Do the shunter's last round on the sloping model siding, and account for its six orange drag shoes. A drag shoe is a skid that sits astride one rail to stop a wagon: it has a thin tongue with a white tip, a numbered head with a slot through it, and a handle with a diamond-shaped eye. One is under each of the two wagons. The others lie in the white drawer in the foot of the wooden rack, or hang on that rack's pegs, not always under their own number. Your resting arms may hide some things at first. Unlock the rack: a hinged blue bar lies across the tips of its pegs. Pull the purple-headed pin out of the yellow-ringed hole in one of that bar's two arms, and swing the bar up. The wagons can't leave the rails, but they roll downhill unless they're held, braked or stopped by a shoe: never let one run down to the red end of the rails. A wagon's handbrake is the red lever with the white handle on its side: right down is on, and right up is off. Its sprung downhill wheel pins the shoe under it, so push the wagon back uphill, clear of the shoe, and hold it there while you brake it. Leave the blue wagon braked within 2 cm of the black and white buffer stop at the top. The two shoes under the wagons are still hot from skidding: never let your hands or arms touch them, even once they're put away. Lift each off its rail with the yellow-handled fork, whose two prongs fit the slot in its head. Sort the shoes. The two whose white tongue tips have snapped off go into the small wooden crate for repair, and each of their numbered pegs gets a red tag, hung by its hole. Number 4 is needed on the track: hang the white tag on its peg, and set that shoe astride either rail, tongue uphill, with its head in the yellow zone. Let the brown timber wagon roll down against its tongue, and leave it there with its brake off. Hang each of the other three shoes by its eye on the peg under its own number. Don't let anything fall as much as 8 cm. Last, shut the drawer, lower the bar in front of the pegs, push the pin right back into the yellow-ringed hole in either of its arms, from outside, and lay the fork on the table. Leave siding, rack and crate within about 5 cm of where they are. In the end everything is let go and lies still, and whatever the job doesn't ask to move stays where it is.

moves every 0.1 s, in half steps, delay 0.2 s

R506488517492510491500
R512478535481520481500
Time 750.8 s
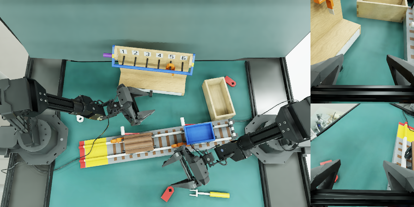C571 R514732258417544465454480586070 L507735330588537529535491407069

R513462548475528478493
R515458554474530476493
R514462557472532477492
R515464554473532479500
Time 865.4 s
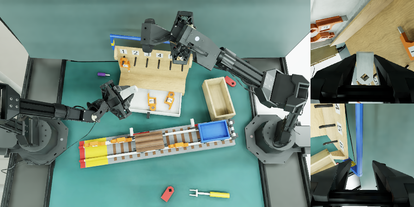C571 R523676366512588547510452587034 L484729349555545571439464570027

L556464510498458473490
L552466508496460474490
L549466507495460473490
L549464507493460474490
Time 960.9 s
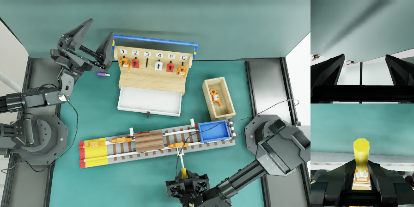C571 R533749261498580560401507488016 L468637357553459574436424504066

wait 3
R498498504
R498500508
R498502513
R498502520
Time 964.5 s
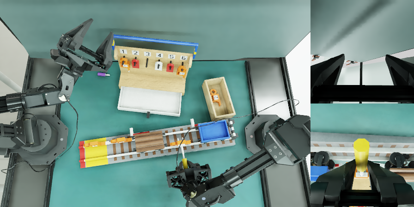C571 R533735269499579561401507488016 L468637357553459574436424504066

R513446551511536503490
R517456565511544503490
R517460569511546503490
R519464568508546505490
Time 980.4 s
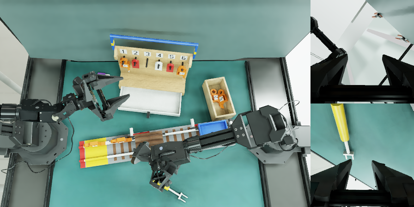C571 R521741262526591468555513582032 L487673323595498531477429566054

R536450534503508531500 L519556458484518517500
R536450534503508531500 L519556455484518519495
R542450537504508533500 L520562450481518523500
R536454534505508530500 L519550455484516519500
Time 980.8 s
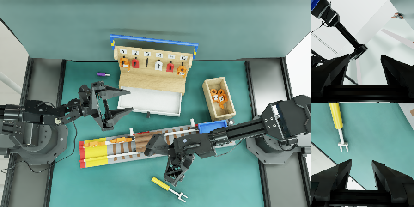C571 R529733266509594468555522581032 L490683315597511520492434575048

R536454534505508530500 L522548451481516519500
R542454537505508530500 L523548450482516521500
R534462533505508527500 L521540459484512517500
R537460533504510528500 L523540453484512519493
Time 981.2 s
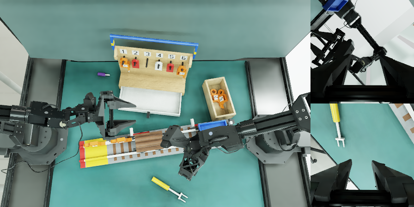C571 R536724271491595470552530580032 L494694307596526509508442581047

R541460536505510530500 L525546449481514523493
R536464534504508526500 L521540454484512519500
R536464532505508527500 L521540454485510521495
R541464536505510527500 L523546450484510524500
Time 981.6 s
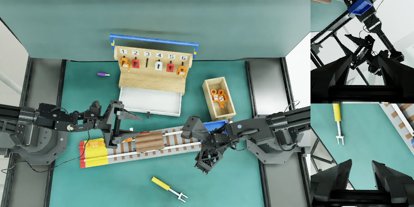C571 R543717275475593472549537579032 L497702299593537500520451585041

R533466531504510526500 L521540454485508521500
R517482520502506515500 L522542451486508523500
R504500510 L524546447485508526500
R497508507 L522542451487506525500
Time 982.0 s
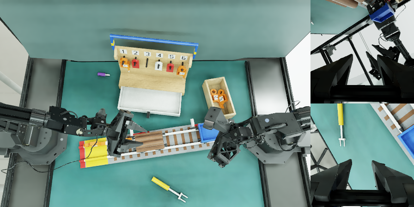C571 R549710280460588475547543577032 L501711292587549491531461587038

R494508506 L522542449490506525500
R494508506 L523546446491506527500
R494506506 L520544450493508526500
R494506506 L522544449493506526500
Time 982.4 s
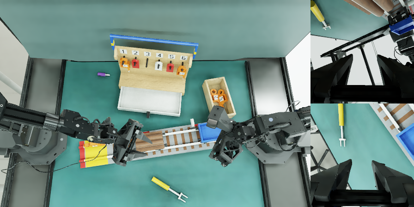C571 R549710280460588475546543577032 L504723281575564483541475588038

R498508504 L525546445490504525500
R497506502 L522548444490502525500
L523548443491502527500
L523548443491500527500
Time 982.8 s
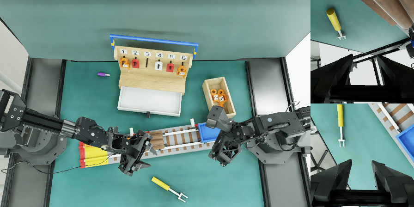C571 R549711280460588475547543577032 L507732274565573479546484587038

L524548440494500528500
L516526457494500518500
L517528459495500515500
L521530461497498514500
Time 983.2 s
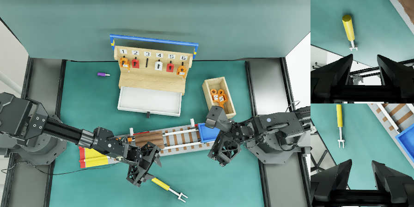C571 R549711280460588475547543577032 L510742265552582477549494587038

L520530460497496514500
L515524460497498514500
L509510473496498509500
L510504482
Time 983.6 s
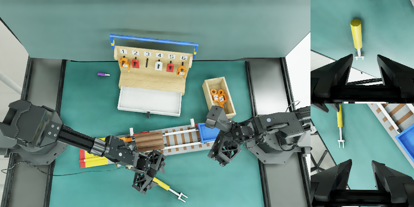C571 R549711280460588475547543577032 L513750259544587477549499587038

L510506486
L511506488
L513502487
L510500486
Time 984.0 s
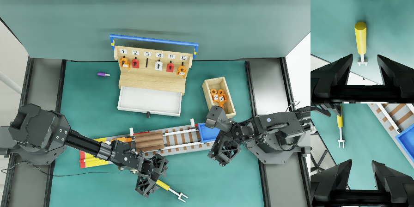C571 R549711280460588475547543577032 L514754257542588477549500587038

L510498486
L509498488
L509496488
L508492490
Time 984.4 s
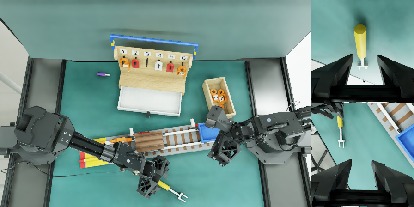C571 R549711280460588475547543577032 L515757256542588477549500587038

L506486491
L505484492
L503484493
L503482493
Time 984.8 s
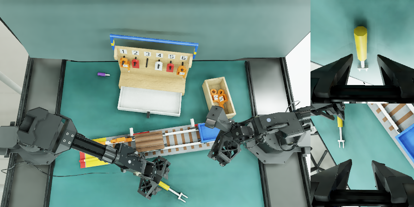C571 R549711280460588475547543577032 L516758256542588477549500587038

L503482493
L503484493
L504486495
L502486496
L502488499
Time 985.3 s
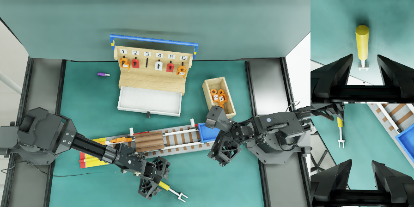C571 R549711280460588476547543577032 L516757255542588476548501588038

L500490500
L500492500
hold
hold
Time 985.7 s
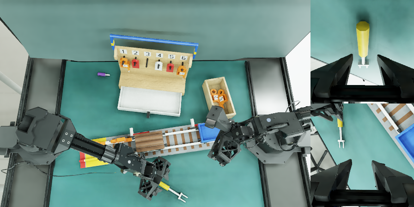C571 R549711280460588476547543577032 L516756255543587476548501588038

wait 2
L503510498
L507518493
L508524490
L506526494
L502530496
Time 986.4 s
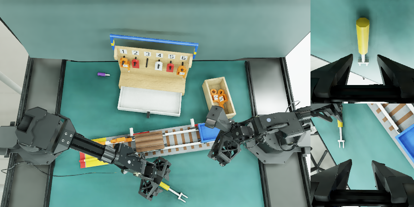C571 R549711280460588476547543577032 L517755254544586475548501588038

L504532500
L505536497
L505536497
L505532497
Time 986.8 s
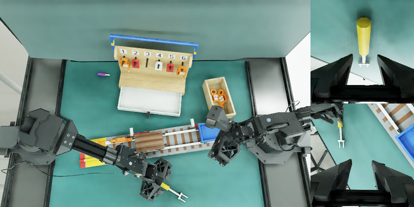C571 R549711280460588476547543577032 L518757254544586476548501588038

L502526499
L500522500
L498522501
L500520500
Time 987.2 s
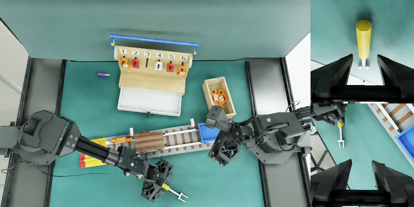C571 R549711280460588476547543577032 L519759253544586475547501588038

L498522501
L498516501
L500508500
L500504500
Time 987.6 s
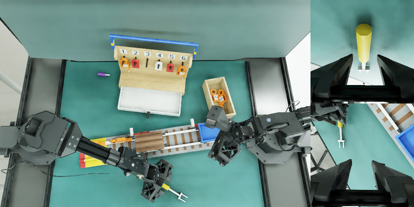C571 R549711280460588476547543577032 L519761253543587476547501588038

hold
hold
hold
L498502501501502502462
L500500500500502500462
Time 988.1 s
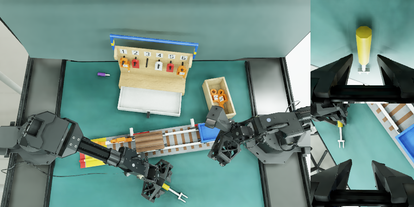C571 R549711280460588476547543577032 L519761253543587476548501588031

L500500500500500500476
L500500500500498500485
L498502501500500500485
L500500500500500500485
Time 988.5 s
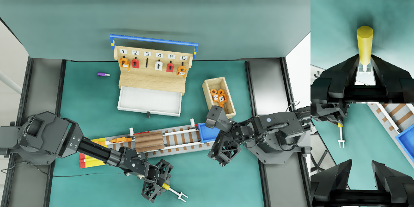C571 R549711280460588476547543577032 L519761253543587476548501588016

L499480503
L499462503
L496442505
L496422509498504497490
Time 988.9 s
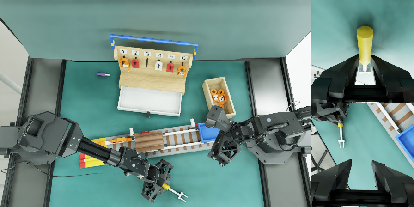C571 R549711280460588476547543577032 L518761253541588476548501588016

L483404537499512494490
L465396564500520496490
L450400590500524496490
L441408598499524498490
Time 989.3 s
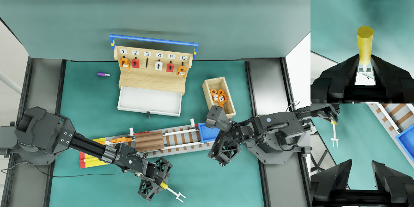C571 R549711280460588476547543577032 L515749257540588473556500583016

L442428588497522499490
L447444573497520499490
L450456567498518501490
L464470544500512500490
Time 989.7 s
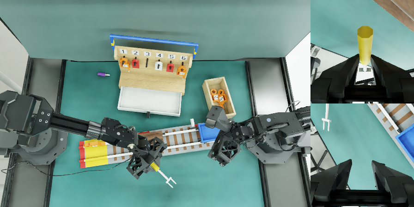C571 R549711280460588476547543577032 L506735273536587466570499572016

L463476547500512500490
L457478552500518500490
L451476568500520500490
L466482554498512501490
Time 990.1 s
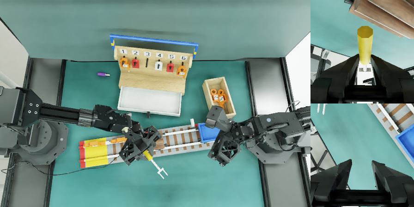C571 R549711280460588476547543577032 L501731280532587463576499565016

L462490552498512501490
L456494554500518500490
L447496566500520500490
L462498552498512501490
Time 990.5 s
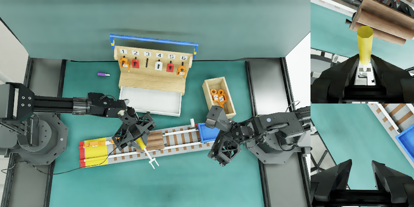C571 R549711280460588476547543577032 L494729291528587460584498554016

L462504549498512501490
L456510551498518501490
L449516565498520501490
L461510550498512501490
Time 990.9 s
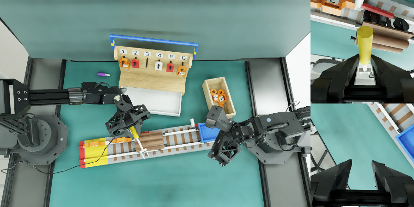C571 R549711280460588476547543577032 L489730298524587457589498546016

L465516543498510501490
L465522538498514501490
L462528545498516501490
L459536551498514504490
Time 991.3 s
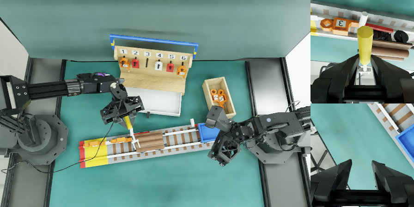C571 R549711280460588476547543577032 L484731307522587456593496537016

L458540550499514506490
L459544547499514506490
L458546543498514504490
L460544541498512504490
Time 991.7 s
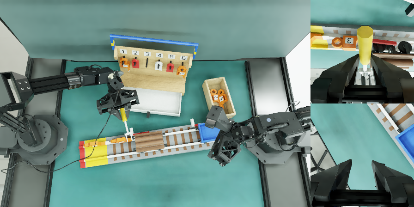C571 R549711280460588476547543577032 L477737317517587454596495526016

L469532526496508505490
L477530516496506505490
L480532510498506504490
L481534512498504504490
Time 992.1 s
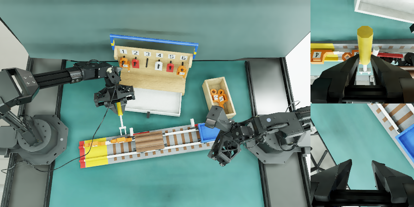C571 R549711280460588476547543577032 L474742322514587453598495521016

L481534512498504504490
L482528509
L487526506
L491524501
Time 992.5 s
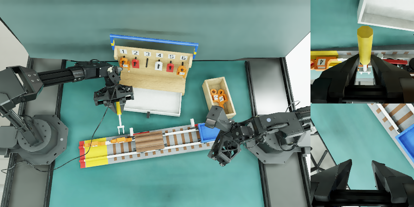C571 R549711280460588476547543577032 L473745323513587453598495518016

L492522498
L491522496
L491524496
L492522495
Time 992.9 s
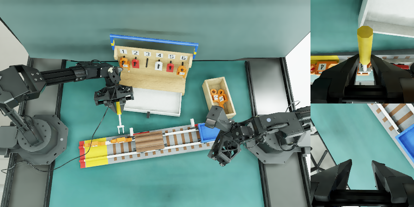C571 R549711280460588476547543577032 L472748324513587453598495518016

L491516494
L491512494
L491510494
L491508496
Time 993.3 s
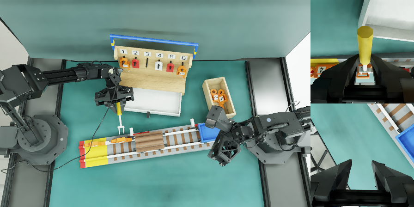C571 R549711280460588476547543577032 L473750324513587453598495518016

L490508495
L493506497
L494504499
hold
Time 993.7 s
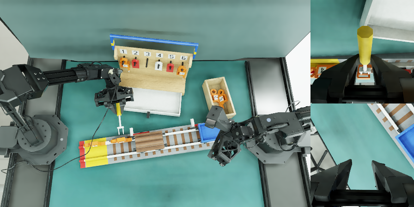C571 R549711280460588476547543577032 L472750323512587452598496518016

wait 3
L500498493
L500498488
L500498486
L504496491
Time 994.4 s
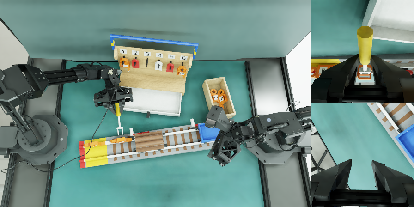C571 R549711280460588476547543577032 L471751323512587451598497519016

L505494492
L505492497
L505492497
L503492498
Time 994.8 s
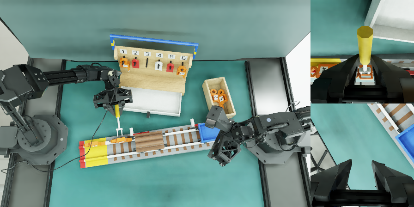C571 R549711280460588476547543577032 L471751322511586451598498519016

L502494499
hold
hold
hold
